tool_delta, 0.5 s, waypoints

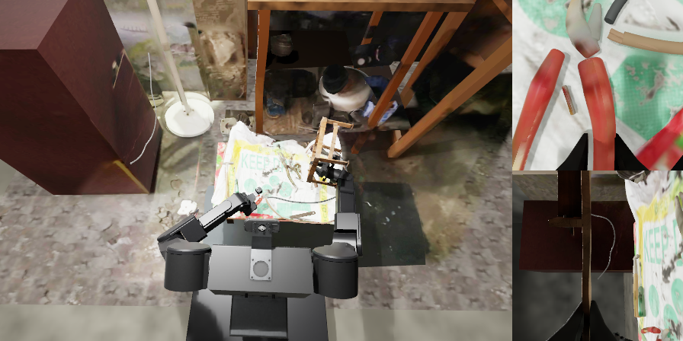R 275 1099 682, -84 1 54, 0 100 -2, 3. L -14 1242 521, 36 90 25, 60 -2 -80, 17. Camera 1262, 0 86 51, 100 0 0

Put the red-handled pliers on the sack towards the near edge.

R500500500500500500497 L501492500502500500483
